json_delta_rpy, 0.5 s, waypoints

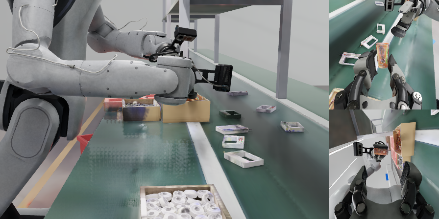R 376 -160 176, 24 97 -10, -9 -8 -99, 76. L 371 -20 179, 31 -91 -29, -92 -36 15, 22. Camera 282 -1275 309, 2 98 -19, 100 -2 0

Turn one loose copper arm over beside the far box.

{"right": {"position": {"x": -15.8, "y": 62.0, "z": -4.3}, "rotation": {"roll": 18.3, "pitch": 11.1, "yaw": 4.8}}, "left": {"position": {"x": -6.6, "y": -19.7, "z": 3.5}, "rotation": {"roll": -7.1, "pitch": 0.4, "yaw": 1.8}, "grip": 0.00}}
